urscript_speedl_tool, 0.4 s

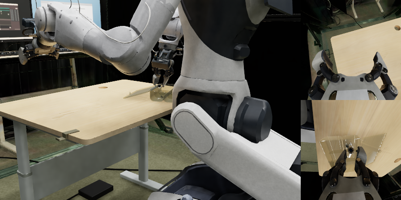R 42 247 1284, -19 98 -9, -94 -15 31, 15. L -420 126 1154, -48 58 66, 80 -1 59, 126. Camera 316, 0 24 97, 100 0 0

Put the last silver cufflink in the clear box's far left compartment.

speedl(in_tool([-0.009, -0.008, 0.061, -0.02, 0.00, 0.03]), a=5) # right
rq_move(255) # right
speedl(in_tool([0.000, 0.000, 0.000, 0.00, 0.00, 0.00]), a=5) # left
rq_move(0) # left
